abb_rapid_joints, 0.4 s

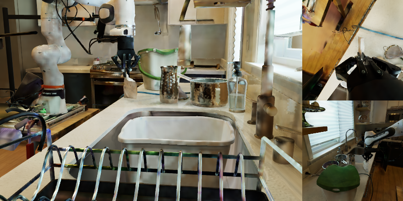R joints -10 1 -15 -118 1 120 30, 505 -228 123, -1 2 -100, 83 56 1, 9. Camera 907 -1489 252, -22 96 -19, 98 22 0
MoveAbsJ [-9.7,1.4,-15.2,-117.9,1.2,119.7,29.6], vmax, fine, tool0;
g_MoveTo 8.9;

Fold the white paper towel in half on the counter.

MoveAbsJ [-9.8,1.7,-14.7,-116.9,0.5,119.7,30.8], vmax, fine, tool0;
g_MoveTo 0.0;
